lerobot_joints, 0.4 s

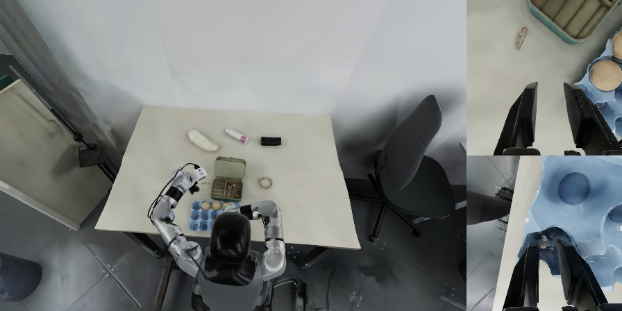R joints -99 -14 88 -10 43 80 45, 200 -8 23, -6 -12 -99, 95 31 -9, 16. L joints -87 63 -64 24 -27 54 -65, 354 188 94, 20 -27 -94, -82 -58 0, 26. Camera -145 -5 1119, 56 3 -83, 7 -100 1
{"right_j1.pos": -98.9, "right_j2.pos": -13.7, "right_j3.pos": 87.6, "right_j4.pos": -9.5, "right_j5.pos": 42.8, "right_j6.pos": 80.4, "right_j7.pos": 45.0, "right_grip.pos": 20, "left_j1.pos": -87.4, "left_j2.pos": 63.4, "left_j3.pos": -63.8, "left_j4.pos": 23.9, "left_j5.pos": -26.9, "left_j6.pos": 53.7, "left_j7.pos": -64.6, "left_grip.pos": 31}

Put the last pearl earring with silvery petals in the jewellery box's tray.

{"right_j1.pos": -111.5, "right_j2.pos": -19.2, "right_j3.pos": 84.0, "right_j4.pos": -11.8, "right_j5.pos": 46.2, "right_j6.pos": 79.9, "right_j7.pos": 54.7, "right_grip.pos": 12, "left_j1.pos": -87.4, "left_j2.pos": 63.4, "left_j3.pos": -63.8, "left_j4.pos": 23.9, "left_j5.pos": -26.9, "left_j6.pos": 53.7, "left_j7.pos": -64.6, "left_grip.pos": 32}
